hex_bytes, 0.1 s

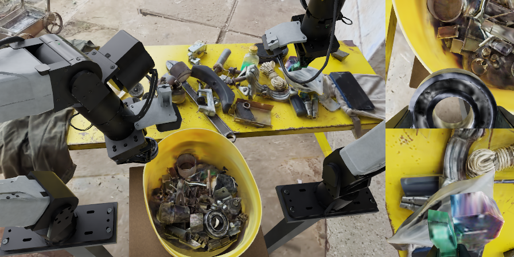R 280 402 485, 17 97 16, -16 -13 98, 11. L -70 462 276, 31 94 10, 34 -1 -94, 51. Camera 567, 5 82 57, 100 -6 0

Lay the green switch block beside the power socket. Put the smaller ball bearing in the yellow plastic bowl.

78686B8278097EE83FFFF81086280A7F680081EE64
